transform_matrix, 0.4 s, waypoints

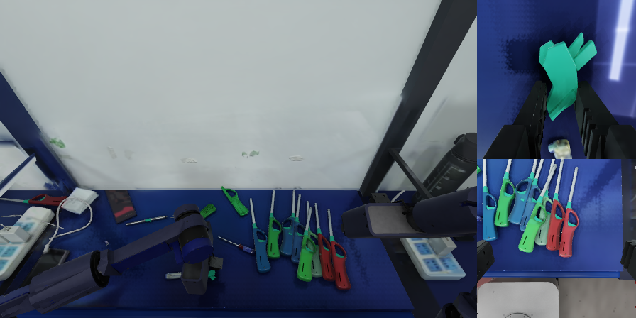R 544 -259 275, 44 -1 -90, 0 -100 0, 82. L 556 103 24, 0 -1 -100, -100 5 0, 16. Base. Camera 295 -1 693, 74 1 -67, 0 -100 -1
right matrix: 0.896 -0.004 0.443 0.544 -0.002 -1.000 -0.006 -0.259 0.443 0.005 -0.896 0.275; gripper: 0.082
left matrix: -0.052 -0.999 0.000 0.556 -0.999 0.052 -0.008 0.103 0.008 0.000 -1.000 0.024; gripper: 0.016
base: 0.000 0.000 0.000

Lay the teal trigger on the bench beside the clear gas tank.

left matrix: -0.052 -0.999 0.000 0.556 -0.999 0.052 0.001 0.104 -0.001 0.000 -1.000 0.019; gripper: 0.000
